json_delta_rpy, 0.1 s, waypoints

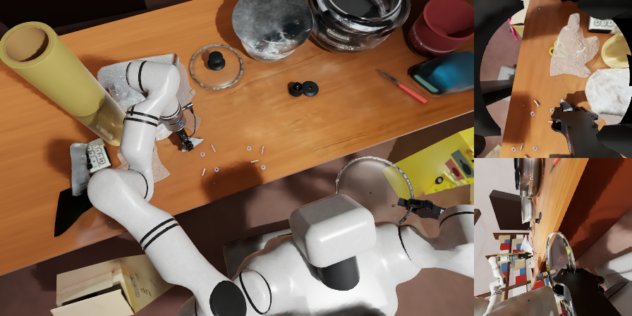R 75 -323 29, 60 67 -44, -29 -33 -90, 8. L 409 237 39, -3 -3 -100, 95 30 -4, 30. Camera 94 164 801, 29 -8 -95, -26 -97 0

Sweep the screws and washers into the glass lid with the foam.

{"right": {"position": {"x": -9.2, "y": 11.3, "z": -9.2}, "rotation": {"roll": 5.6, "pitch": -4.7, "yaw": 0.0}, "grip": 0.00}, "left": {"position": {"x": 0.1, "y": -0.1, "z": 0.4}, "rotation": {"roll": 0.1, "pitch": -0.1, "yaw": -0.1}, "grip": 0.32}}
